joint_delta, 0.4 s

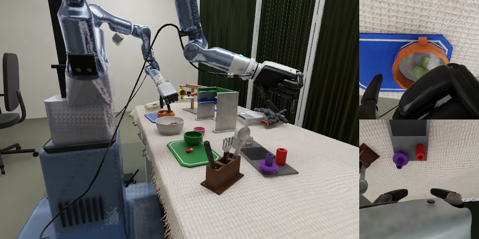R joints 88 -78 -13 -83 34 63 -71, 520 -372 164, -7 -49 -87, 99 -13 0, 38, tips -11 68 132, -10 128 139, -16 85 83, -34 84 78, -53 89 76. L joints -63 -84 39 -61 106 80 -4, 311 196 55, -22 -4 -97, 18 -98 0, 99, tips 20 38 128, 21 153 136, 23 85 77, 39 86 69, 57 92 62. Camera 102 -782 286, 27 92 -28, 96 -28 0

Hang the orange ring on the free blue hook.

R500500500500500500500505t500501500i500500500m500500500r500500500 L515479497524496498502505t500500500i500500500
